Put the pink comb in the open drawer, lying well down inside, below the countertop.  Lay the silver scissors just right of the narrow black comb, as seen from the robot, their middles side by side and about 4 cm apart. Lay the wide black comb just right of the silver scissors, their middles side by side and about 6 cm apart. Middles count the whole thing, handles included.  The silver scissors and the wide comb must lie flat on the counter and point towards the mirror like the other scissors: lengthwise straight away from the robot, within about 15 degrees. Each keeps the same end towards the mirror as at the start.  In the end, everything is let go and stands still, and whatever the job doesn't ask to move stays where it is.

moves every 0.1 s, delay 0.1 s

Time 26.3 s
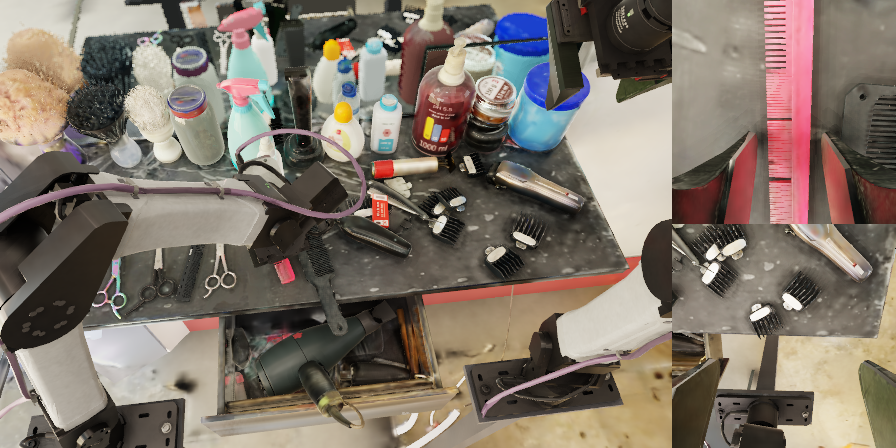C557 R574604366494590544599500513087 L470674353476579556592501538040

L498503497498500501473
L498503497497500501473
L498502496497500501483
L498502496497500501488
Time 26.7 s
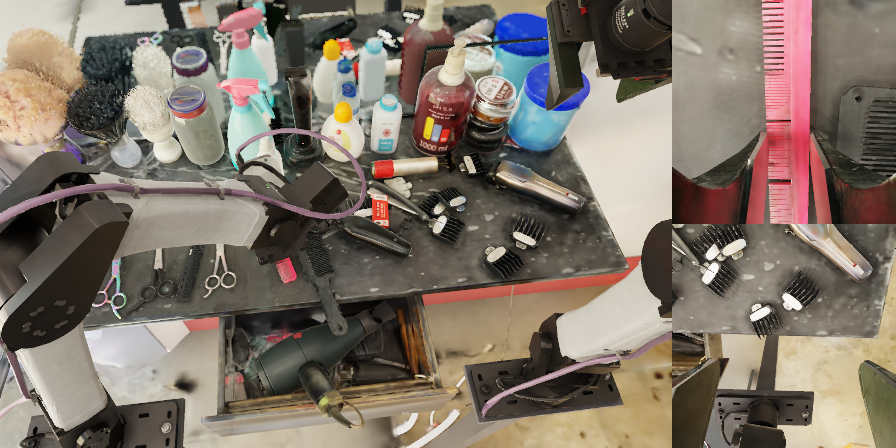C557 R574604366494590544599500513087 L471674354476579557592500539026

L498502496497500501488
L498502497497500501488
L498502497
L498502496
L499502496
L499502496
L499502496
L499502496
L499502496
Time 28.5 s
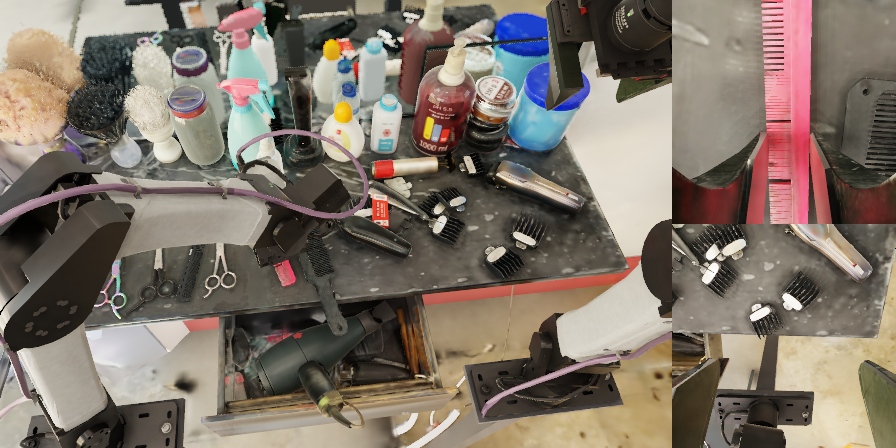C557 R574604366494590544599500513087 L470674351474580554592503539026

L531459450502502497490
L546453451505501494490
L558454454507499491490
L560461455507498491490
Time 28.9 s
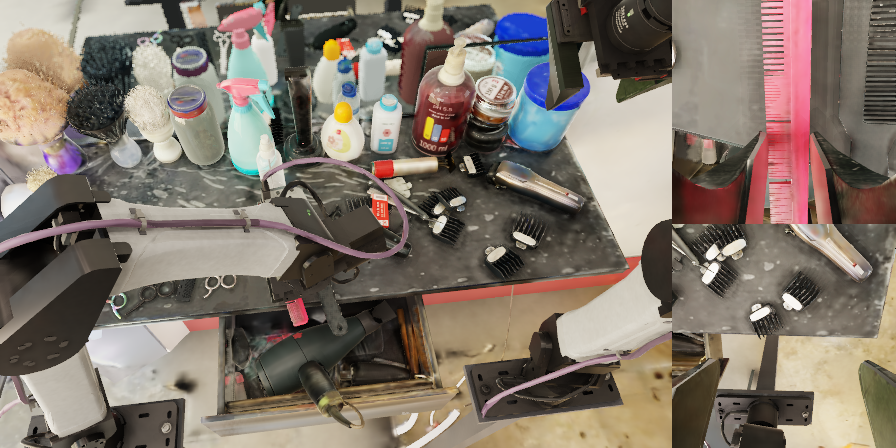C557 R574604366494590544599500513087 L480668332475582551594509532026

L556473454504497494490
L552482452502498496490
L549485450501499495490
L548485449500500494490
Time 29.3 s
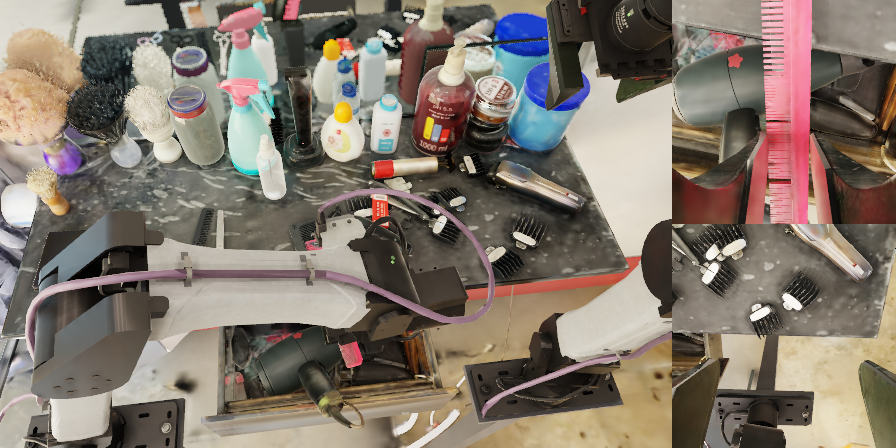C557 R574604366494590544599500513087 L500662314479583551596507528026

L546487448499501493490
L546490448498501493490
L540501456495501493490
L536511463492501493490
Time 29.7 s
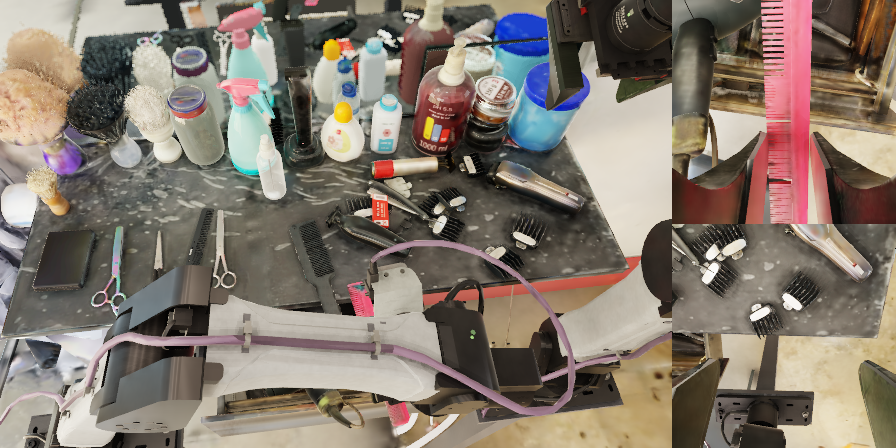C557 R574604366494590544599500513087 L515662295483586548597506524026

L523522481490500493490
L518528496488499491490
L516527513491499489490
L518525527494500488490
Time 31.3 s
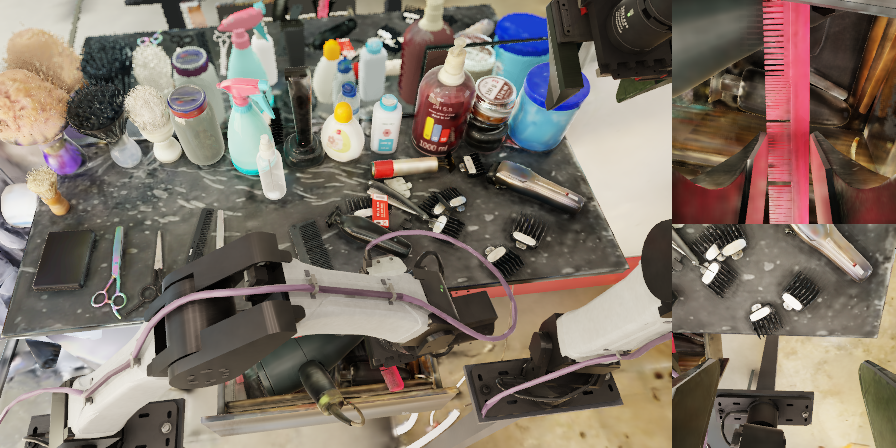C557 R574604366494590544599500513087 L515690313482591537596509525026

L516511513510503494490
L515507511509503494490
L515504510508502494490
L515503510507502494490
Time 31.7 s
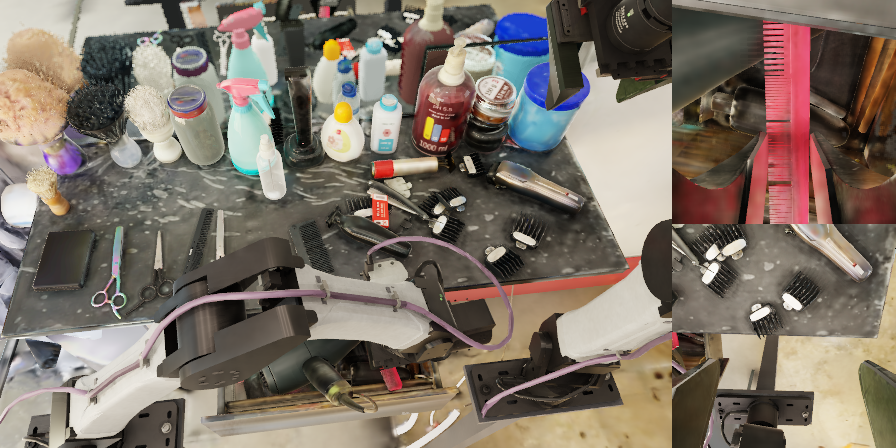C557 R574604366494590544599500513087 L515694314482590541597508525026

L514502509506502494490
L514502509506502494490
L514501509506502494490
L514501509506502494490
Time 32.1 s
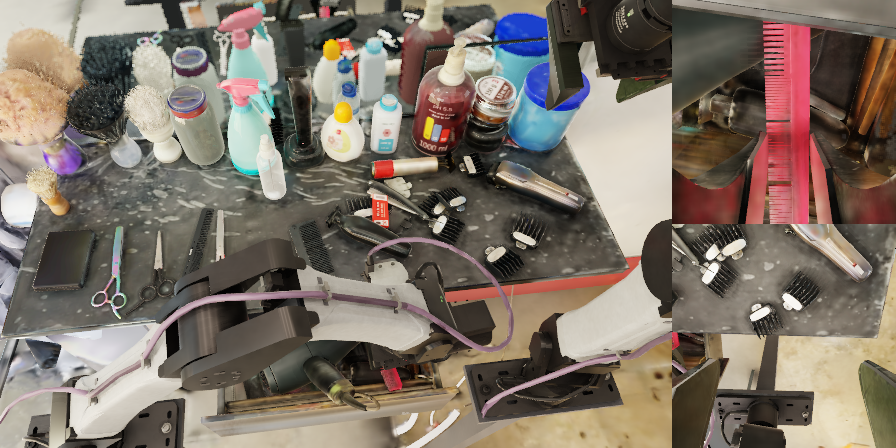C557 R574604366494590544599500513087 L515694314482589541597508525026

L514501508506502494490
L513500507505502494490
L511499505503501495490
L509498503502501496490
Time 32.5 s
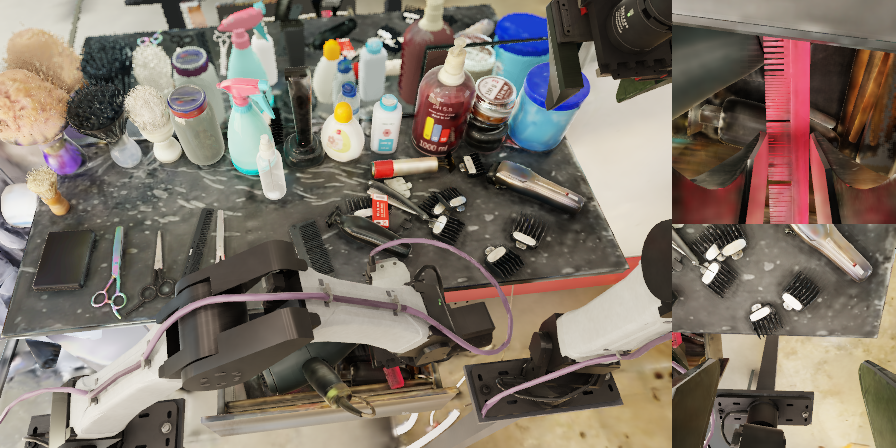C557 R574604366494590544599500513087 L517695316485588545597504524026

L506498502
L503498501
L500498500
L499498499
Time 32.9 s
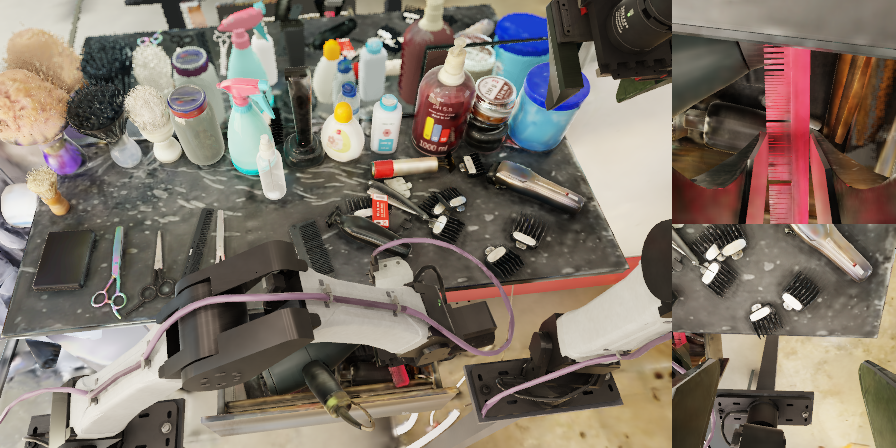C557 R574604366494590544599500513087 L519695317488588547597501523026

L499498499
L499498499
L499498499
L499498499
L499498499
L499498499
L499498500
L499498500
L499498500
L499498500
L499498500
L499498500499500501516
L499497500500500501516
L499496500500500500513
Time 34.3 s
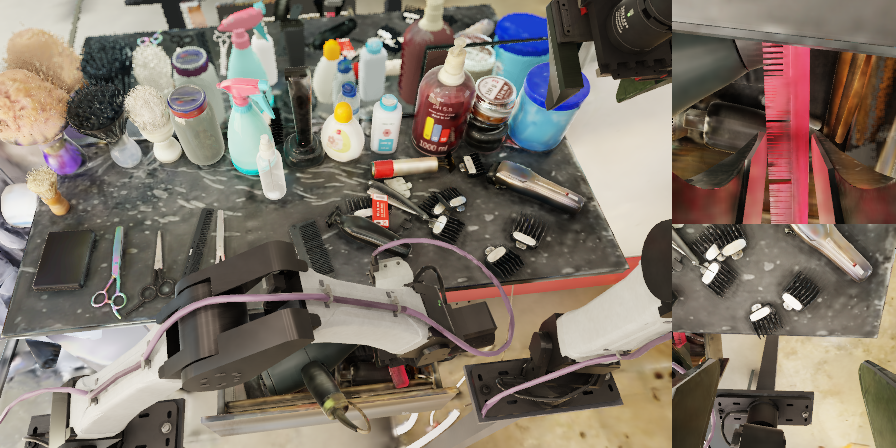C557 R574604366494590544599500513087 L519695316488588547597501523034

L500494500
L501482500
L501469500
L502447501
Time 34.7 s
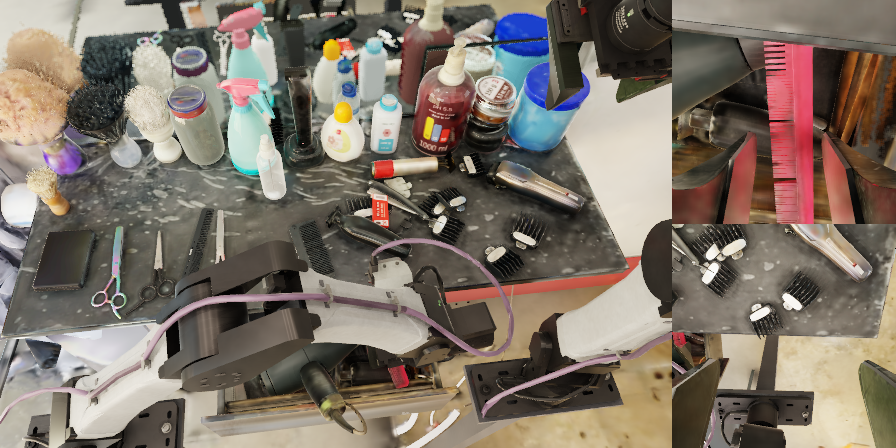C557 R574604366494590544599500513087 L517695316486588546597503523040

L507426501500500497500
R490507496 L509409502501500496500
R480515492500498500500 L504402502500500496500
R465526486502497500494 L473418503500500499505
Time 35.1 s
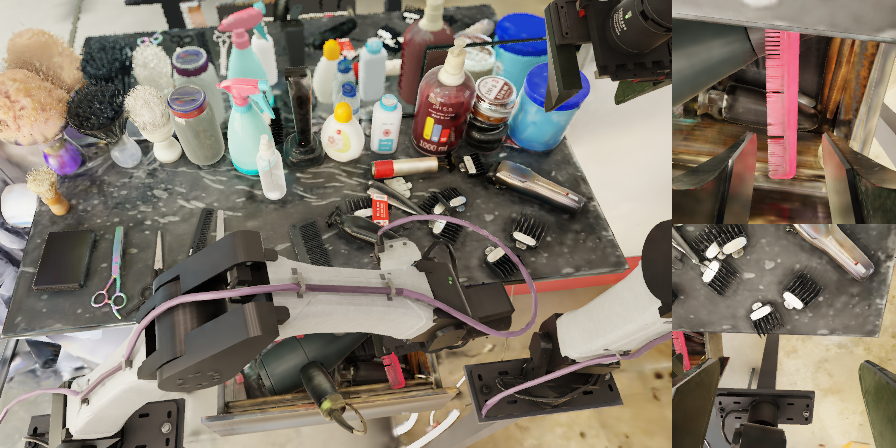C557 R572606365493591541599501514087 L520677317488588547597501523040

R455527484506498500494 L446436504499501502505
R448530483509499500491 L424456506499502503509
R445532486511501500494 L418468511499502502506
R443536489511502501492 L421475514500503500509
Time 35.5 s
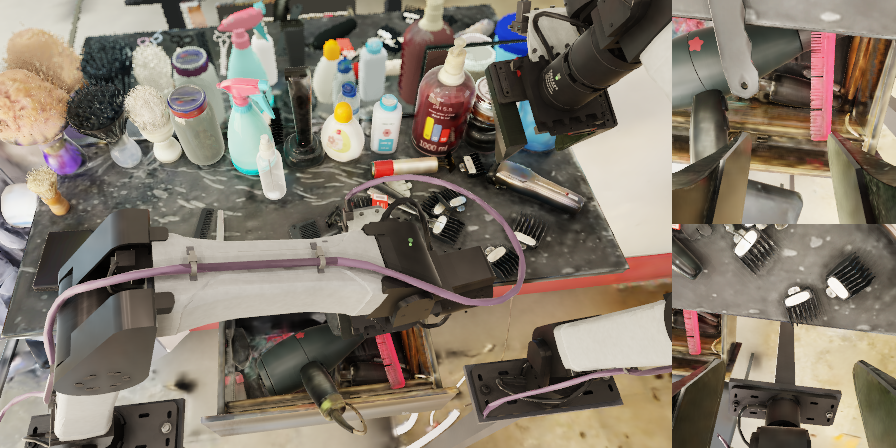C557 R556620355490592537597501524078 L503657316487588546598503522049

R442537491511504502495 L430477514500504497506
R442536493511505503492 L436477514501505495510
R441535493511505504495 L437478514501505494506
R439535493511505504492 L435479514501506494509
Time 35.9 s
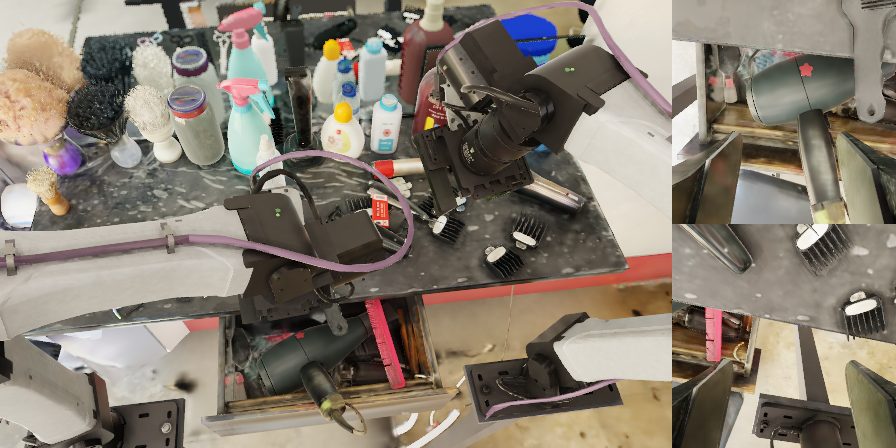C557 R537635346489592537595499532069 L475650319485588545598506521060

R437538493510505505495 L434480514501506495506
R435542492509505504492 L434480513501507496509
R435544491509505505494 L434481512501508497506
R437540492509505505492 L433482511500510498509
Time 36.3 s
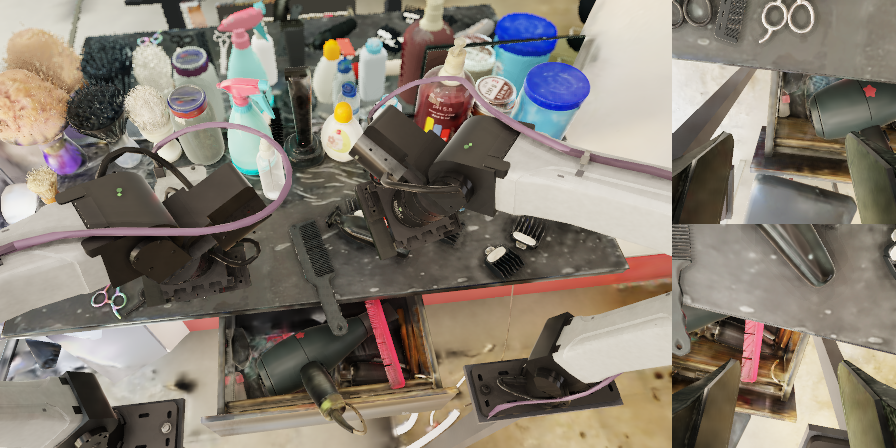C557 R518650338488591540593497536059 L450644322488588546597502522071

R440537493509505506495 L431482510500511499506
R449528497508505506495 L434484508499513500509
R458522499507504506500 L438485507499515500506
R469512503507504506500 L451488506499517500506
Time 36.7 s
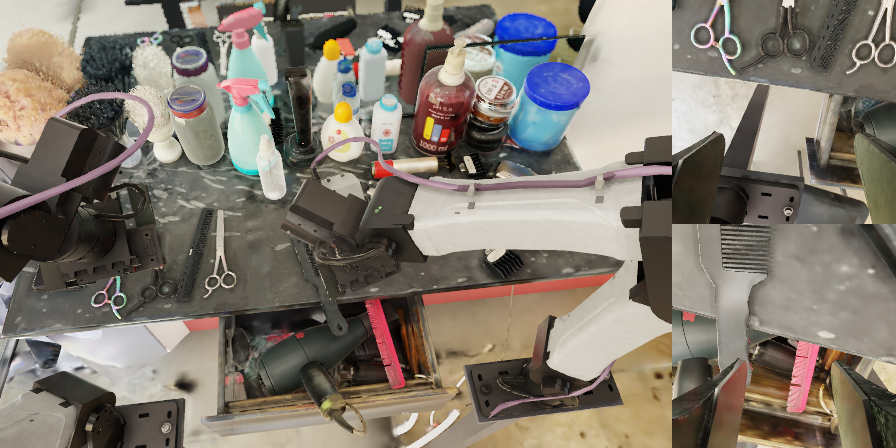C557 R502664332487590542592496538052 L424638324487588545596501526082

R474505504506503506500 L463486509501518499500
R482499506506503505500 L479485512504518498500
R487496507505503504500 L488483515506515498500
R490495507505503503500 L496486515507512498500
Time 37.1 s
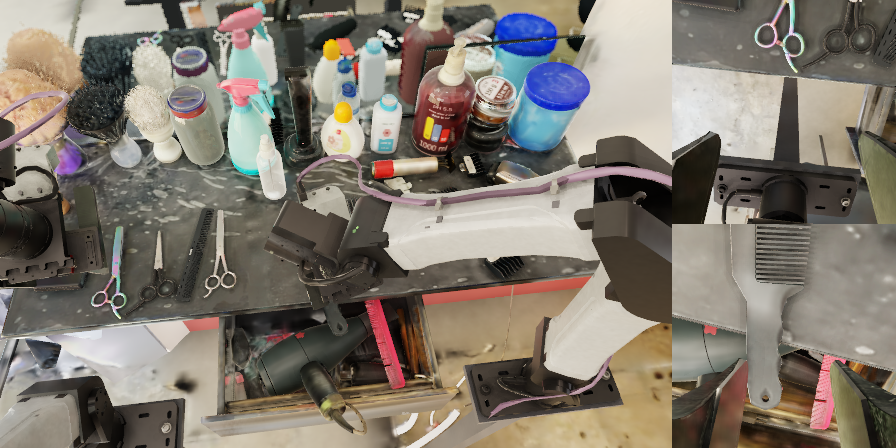C557 R497668331485588544593498537051 L409637323489591540598503520086

R491495507504502502500 L501487514507509498500
R492495506504502502500 L503488513507506498500
R492495506504502502500 L502488513507504498500
R493494505504501502500 L502488513507503498500
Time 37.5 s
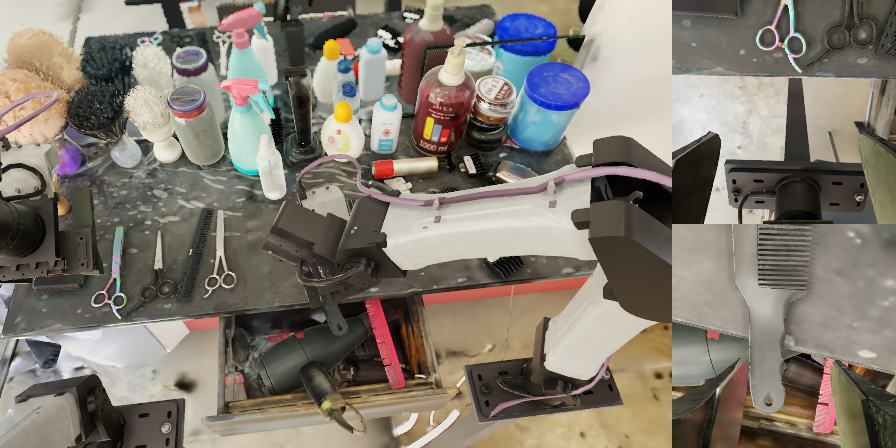C557 R496668331485588545593498536051 L408637323493591540599502513086

R495496504503501501500 L501488513507502498500
R497498502 L501490512507501499500
L501493510505501499500
L500496508504500500500
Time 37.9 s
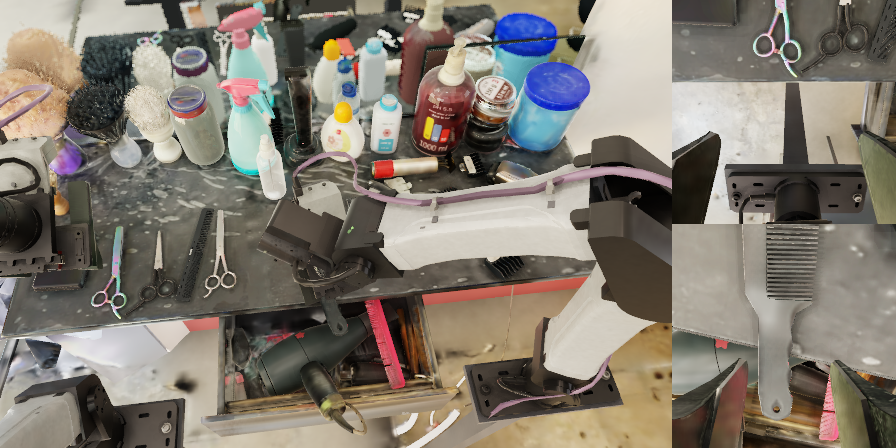C557 R494666332484586548594498535051 L409635324495590543599501511086

L499496507504500500500
L499498505
L499499503
hold
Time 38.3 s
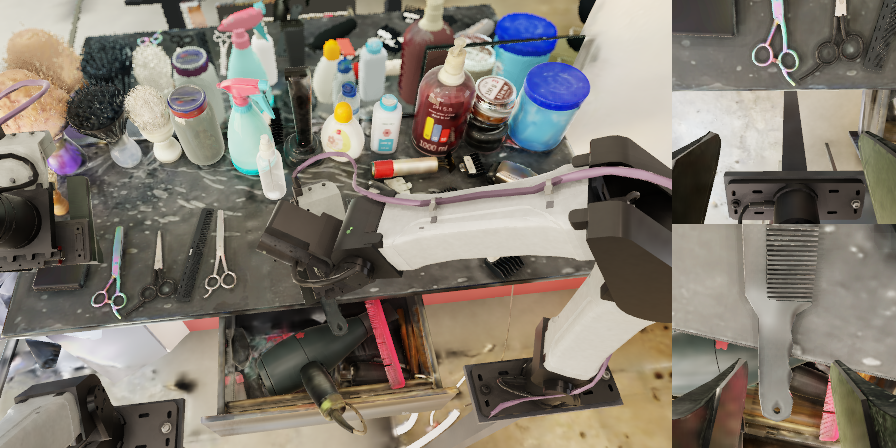C557 R494666332484586549594498534051 L409634326495589546599500511086

hold
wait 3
R499506499
R498511499
R496517499
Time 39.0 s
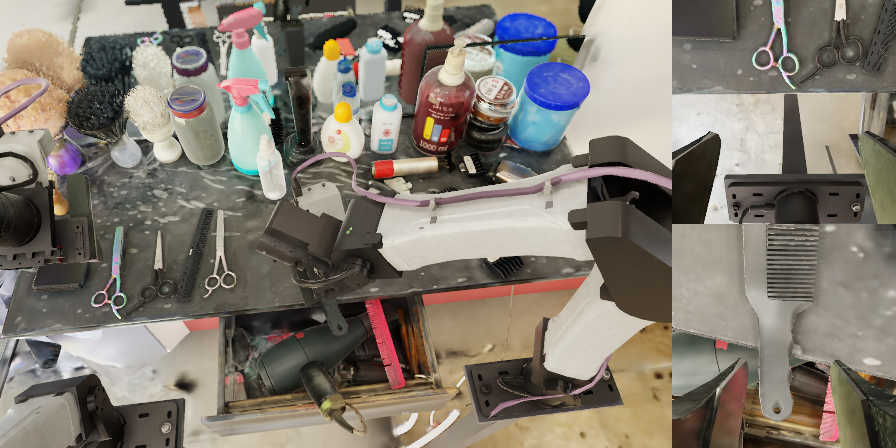C557 R494667332484586548594498535051 L409634326495588546599500511086

R495519499
R496519499
R498519499
R502519499
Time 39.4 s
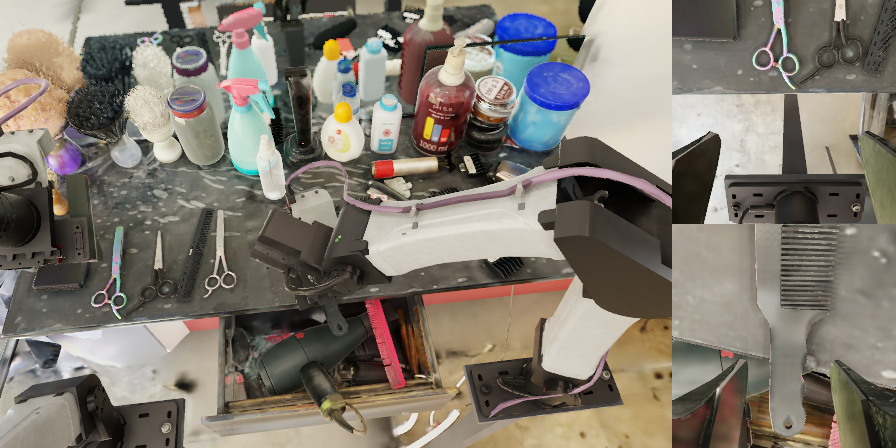C557 R491671332484586548594498535051 L409634326495588547599500511086

R505519498
R507519498
R507518498
R507515498
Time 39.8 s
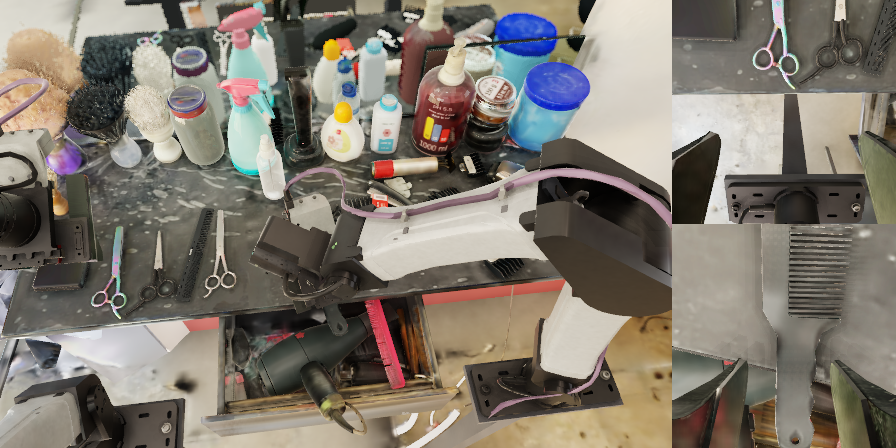C557 R490674332483586548594499535051 L409634326495588547599500511086

R507512498
R507510498
R508509498
R509509497
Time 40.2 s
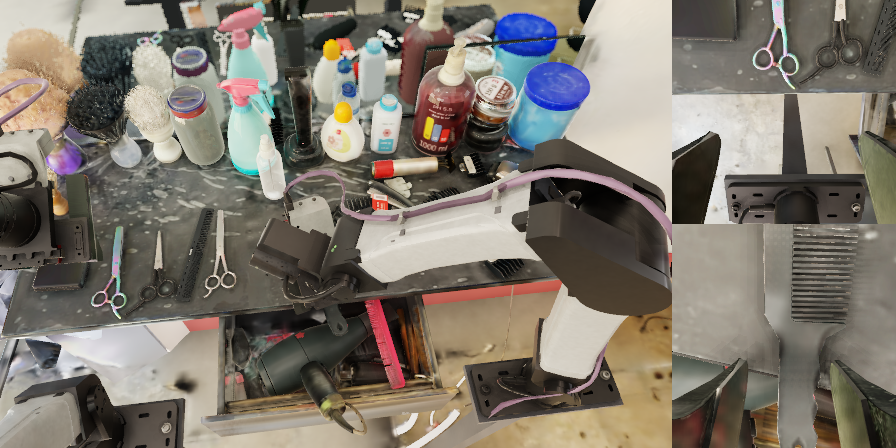C557 R490675332482586549594499535051 L409634326495588547599500511086

R509509497
R508508498
R507506498
R507506498
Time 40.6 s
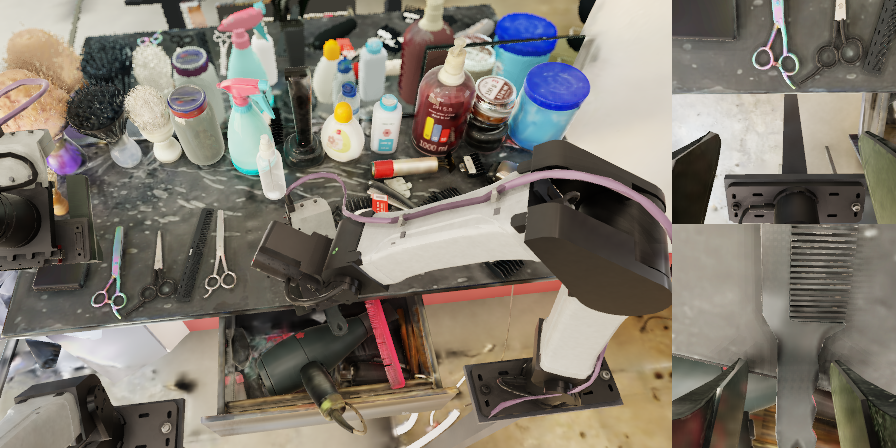C557 R490676332482585549594499535051 L409634326495588547599500511086

R507506498
R508506498
R507506498498500498463
R508505498498500498463
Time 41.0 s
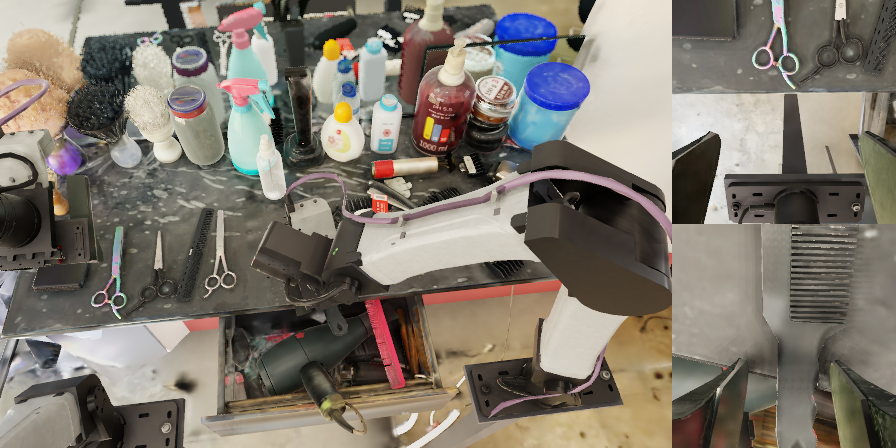C557 R490676332482585549594499535044 L409634326495588546599500511086

R507505497498500498478
R507505497498500498488
R507505497498500498488
R508505497498500498488
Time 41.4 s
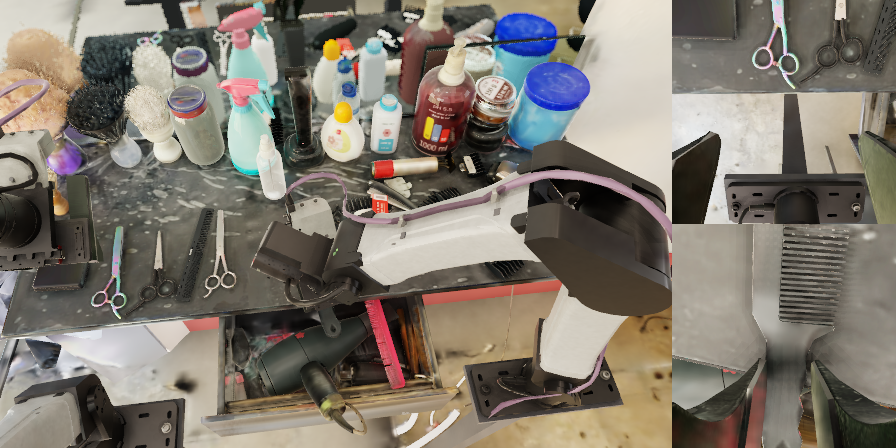C557 R490676333482585550594500534027 L409634326495588546599500511086

R508505497498500498490
R507505497498500498490
R508505497498500498490
R508505497497500498490
R501501492498500498490
R495497488497500498490
R480493491497502498490
R464488497497504498490
R448484513498506498490
R441480526499507499490
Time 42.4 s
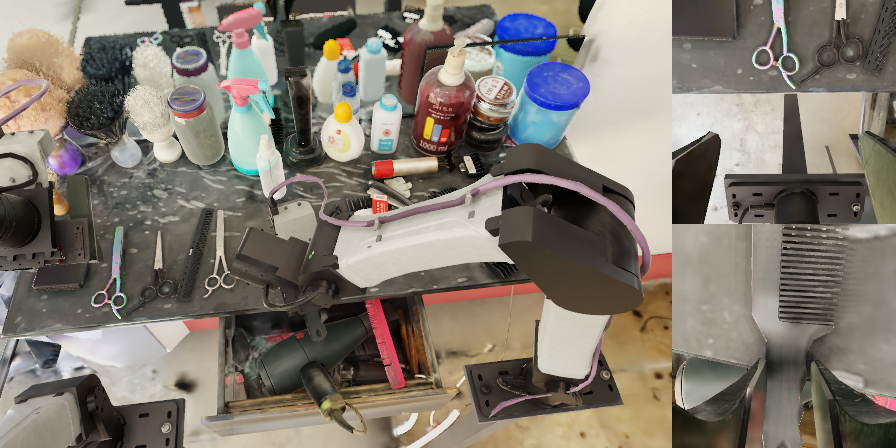C557 R482675331483585549594499533027 L409634326495588546599500511086

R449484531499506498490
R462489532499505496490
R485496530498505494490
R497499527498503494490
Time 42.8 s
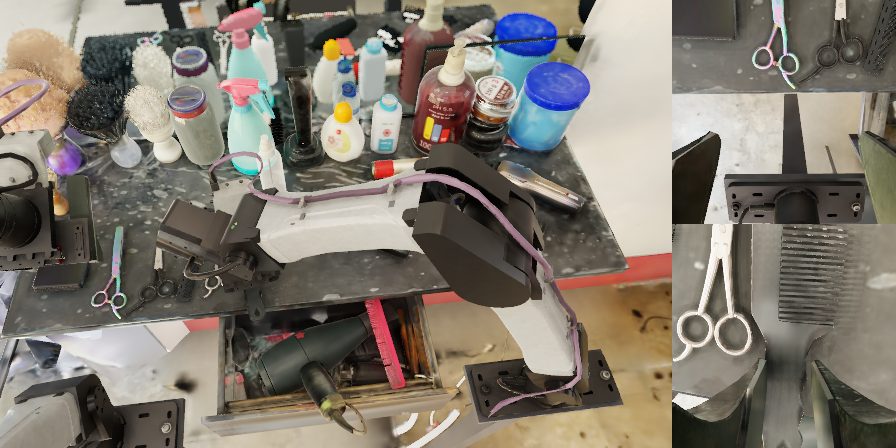C557 R461672339482585550596503529022 L409634326495588546599500511086

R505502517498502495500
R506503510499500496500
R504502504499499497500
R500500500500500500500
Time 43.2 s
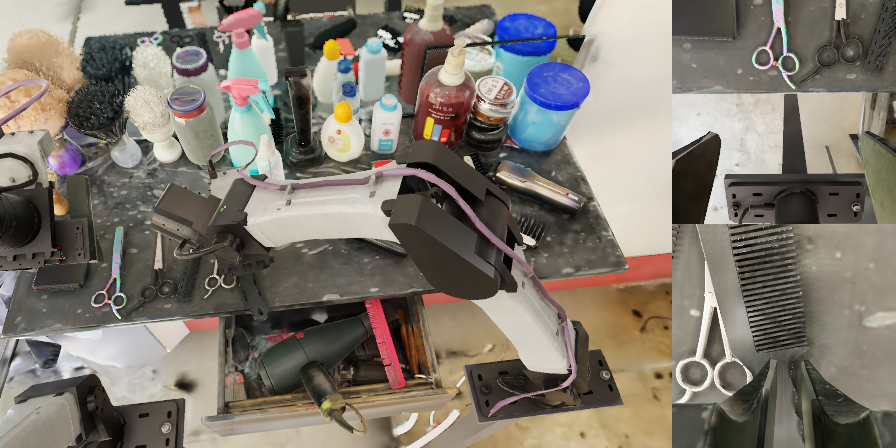C557 R460674344486585550597501525015 L409634326495588546599500511086

R500500500
hold
R501500502
R501493499500499499525
R501486496500498499525
R502483487500494498526
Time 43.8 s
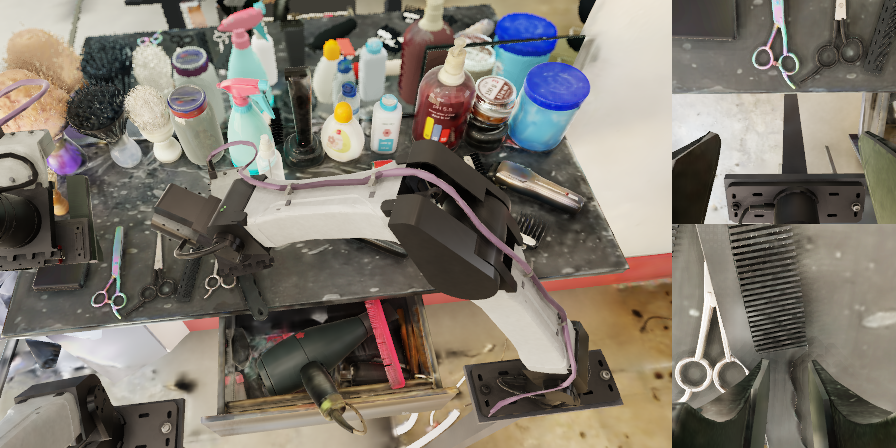C557 R460674344486585550597501525031 L409634326495588546599500511086

R501481478500490498511
R501481474500488498507
R503480476499488498500
R502477483499490500500
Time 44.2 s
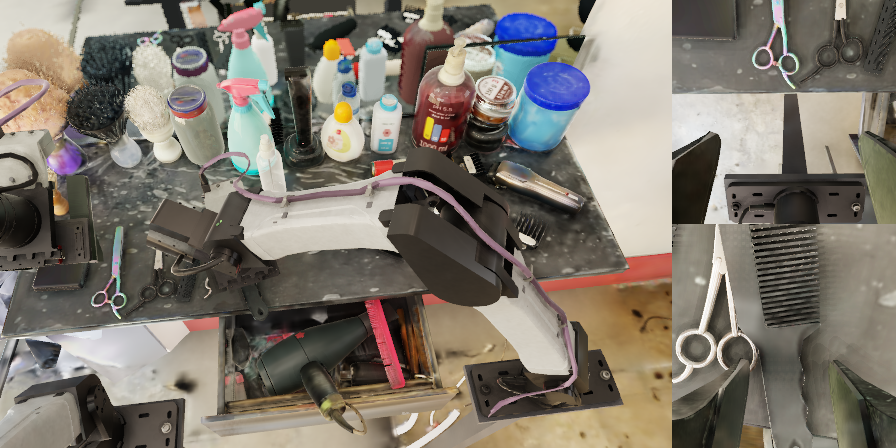C557 R460675339485586549595498532049 L409634326495588546599500511086

R502478487499492500500
R502479489499493501500
R501479489499494501500
R501478491499495502500
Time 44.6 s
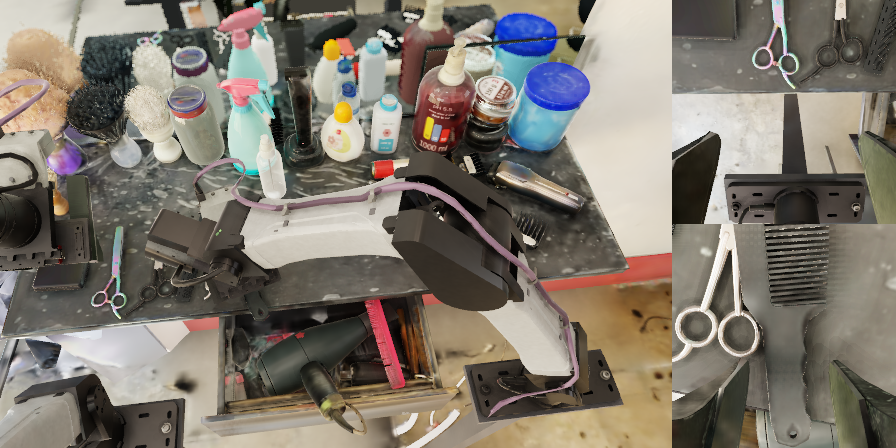C557 R460674336485586549593496536050 L409634326495588546599500511086

R500478493499496502500
R500478495499496503500
R500478495499496503500
R500478495499497503500
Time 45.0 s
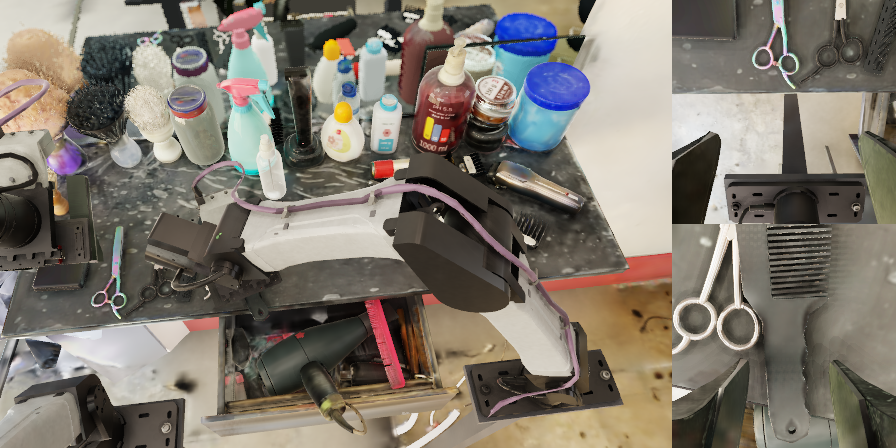C557 R461674335485586549593495537050 L409634326495588546599500511086

R498479496499497503500
R499487496498498501500
R500496497
R501502498
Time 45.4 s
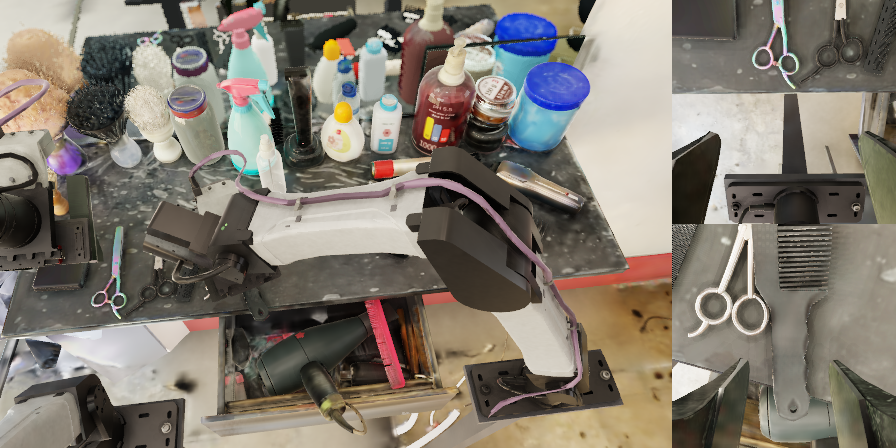C557 R460669335481586548592499540050 L409634326495588546599500511086

hold
R497500501
R496500501
R497501501
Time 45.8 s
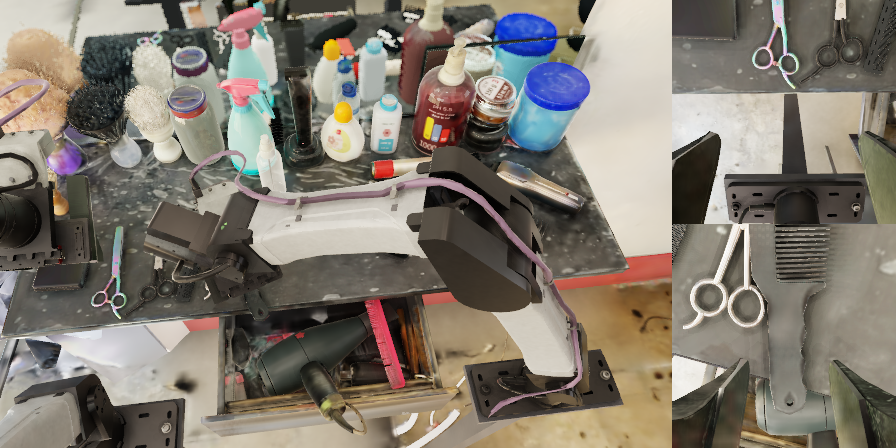C557 R461668334481586547592498540050 L409634326495588546599500511086

R499503501
R501505501
R501505501
R501505500
R501505500
R501505501
R501505500
R501505500
R501504500
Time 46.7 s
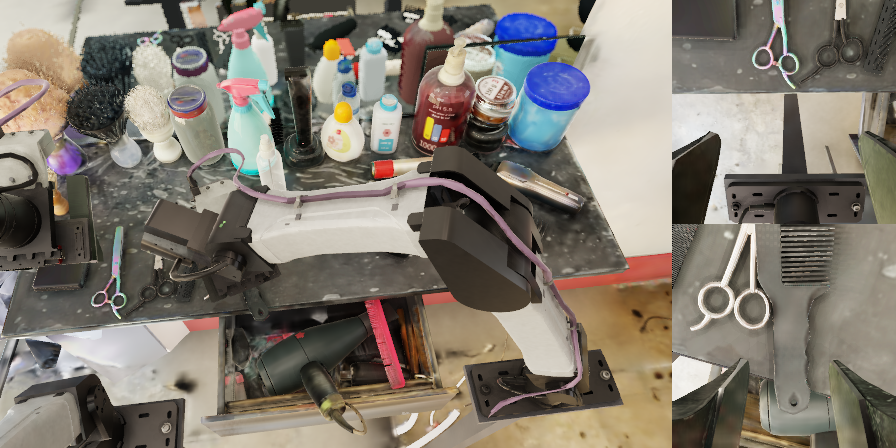C557 R460668334481586547592499540050 L409634326495588546599500511086

R501503500
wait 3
R501506502501499500500
R502511503501498500500
R503515503500497500500
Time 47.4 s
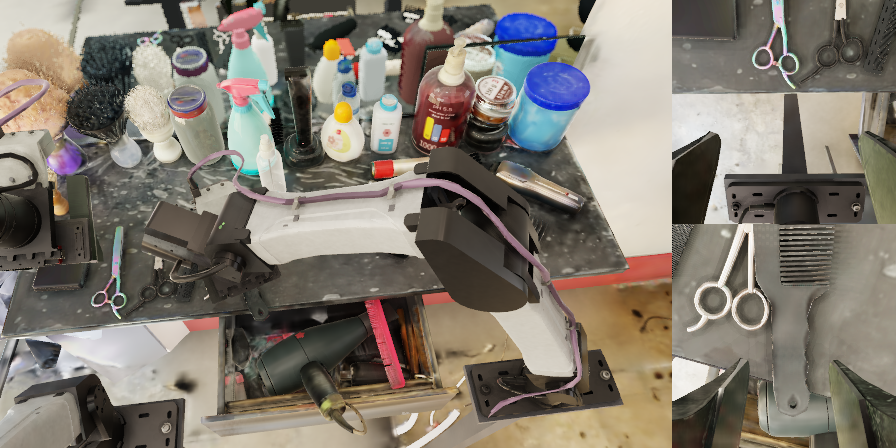C557 R460669334481587547591498540050 L409634326495588546599500511086

R503518504500496500500
R499516504501496502500
R496515503501497503500
R496513503500498503500
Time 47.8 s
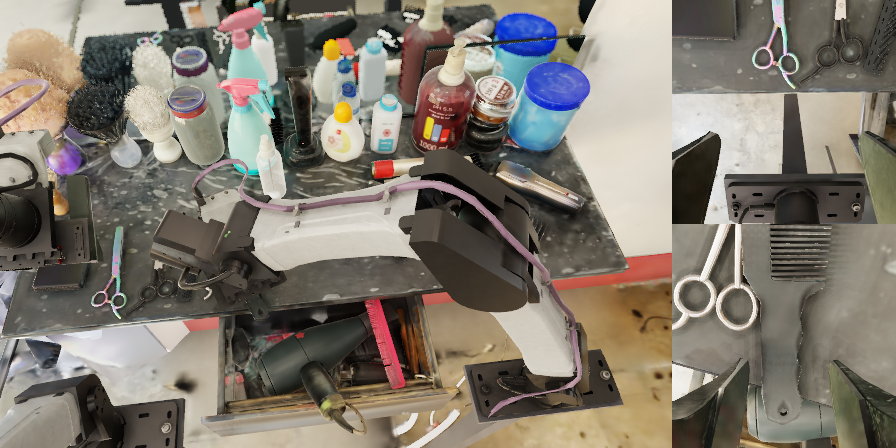C557 R462673334482587546590496543050 L409634326495588546599500511086

R495511503
R496508503
R497506503
R498505503
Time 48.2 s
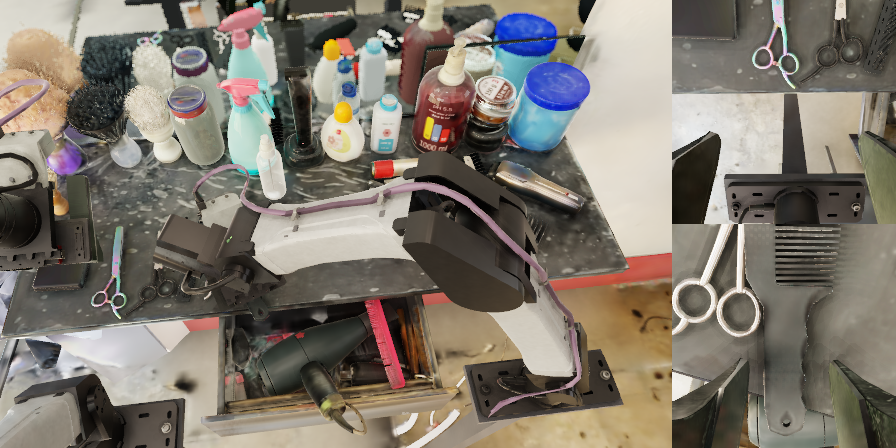C557 R461675334481587546590497543050 L409634326495588546599500511086

R499505503
R499504503
R500503503
R501503502
